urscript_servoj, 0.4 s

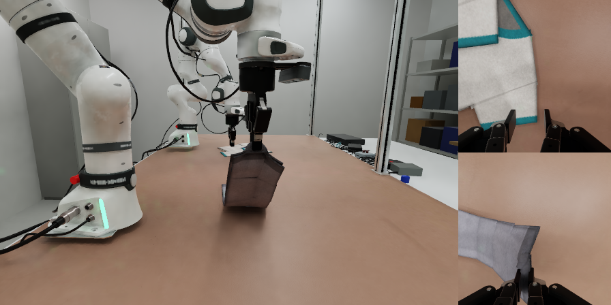R joints 32 -36 -41 -152 -27 121 -1, 369 -595 236, 1 0 -100, 19 -98 0, 12. L joints -68 -3 31 -162 6 159 -51, 291 304 72, 0 0 -100, 17 -99 0, 39. Camera 331 -1159 340, -4 98 -21, 100 4 0
servoj([0.5552, -0.6251, -0.7234, -2.6520, -0.4660, 2.1122, -0.0115]) # right
rq_move(221) # right
servoj([-1.1914, -0.0542, 0.5444, -2.8227, 0.0995, 2.7745, -0.8987]) # left
rq_move(142) # left

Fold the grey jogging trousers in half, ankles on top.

servoj([0.5613, -0.6238, -0.7122, -2.6683, -0.4626, 2.1260, 0.0193]) # right
rq_move(255) # right
